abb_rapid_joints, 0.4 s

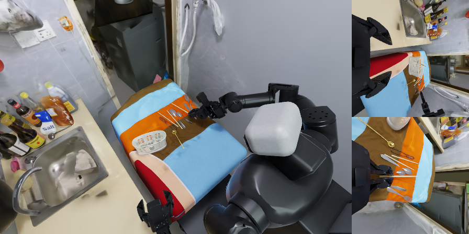R joints -55 -50 76 -102 -88 24 -38, 560 -145 59, 68 20 -71, 27 -96 -1, 5. L joints 57 7 50 -162 28 50 -33, 263 338 179, 77 -21 -60, -27 -96 -1, 92. Camera 84 341 1032, 44 -34 -83, -61 -79 0
T_ROB_R: MoveAbsJ [-54.5,-49.6,75.5,-101.7,-88.3,23.8,-37.8], vmax, fine, tool0;
T_ROB_R: g_MoveTo 4.7;
T_ROB_L: MoveAbsJ [57.3,7.3,49.7,-161.8,27.8,49.8,-32.7], vmax, fine, tool0;
T_ROB_L: g_MoveTo 92.4;

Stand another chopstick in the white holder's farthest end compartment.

T_ROB_R: MoveAbsJ [-55.2,-47.6,72.4,-102.3,-98.0,25.2,-43.2], vmax, fine, tool0;
T_ROB_R: g_MoveTo 0.0;
